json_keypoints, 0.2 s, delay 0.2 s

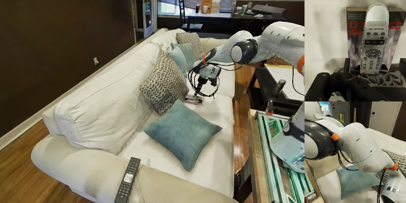R 440 -603 99, 25 0 -97, -1 100 0, 76. Camera 351 552 844, 31 -73 -60, -92 -38 -1
{"arm": {"points": [410.7, -603.3, 215.5, 440.7, -650.5, 99.1, 439.6, -555.0, 99.3]}}

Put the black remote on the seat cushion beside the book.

{"arm": {"points": [373.4, -552.7, 320.1, 403.4, -599.1, 203.4, 401.4, -503.8, 203.9]}}
